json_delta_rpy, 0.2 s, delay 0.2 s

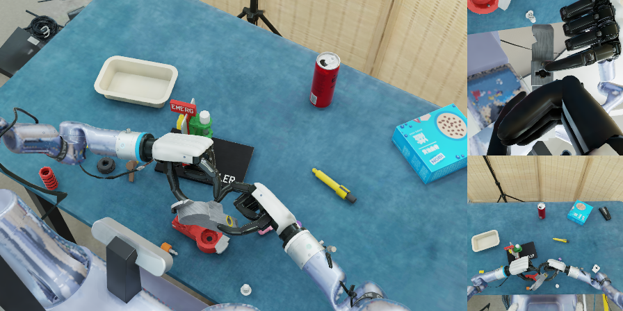R 288 1 156, -67 72 18, 74 66 13, 44, tips -26 90 119, -43 123 140, -31 76 72, -48 78 65, -63 79 55. L 283 37 188, -60 -73 -34, 50 -67 56, 49, tips 11 89 122, 31 128 142, 28 79 84, 44 75 72, 59 76 62. Camera -125 -304 1135, 46 31 -83, 55 -83 0

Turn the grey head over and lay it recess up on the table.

{"right": {"position": {"x": 0.1, "y": -0.2, "z": 0.3}, "grip": 0.00}, "left": {"position": {"x": -7.7, "y": -8.7, "z": -5.1}}}
